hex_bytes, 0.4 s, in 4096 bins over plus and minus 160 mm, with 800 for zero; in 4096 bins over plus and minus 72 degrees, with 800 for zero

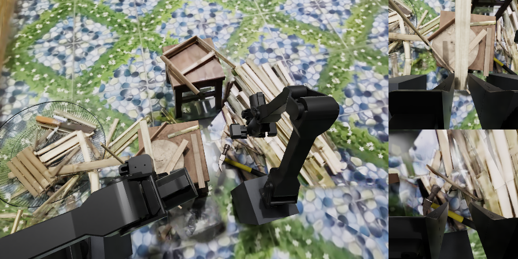R 239 840 334, -1 100 9, 100 0 7, 34. L -106 554 84, -5 93 37, 97 -4 24, 16. Camera 1007, 0 92 40, 100 0 0

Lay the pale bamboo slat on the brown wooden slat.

8008008008008008009AA6E4C4EB4C80774B872FFF
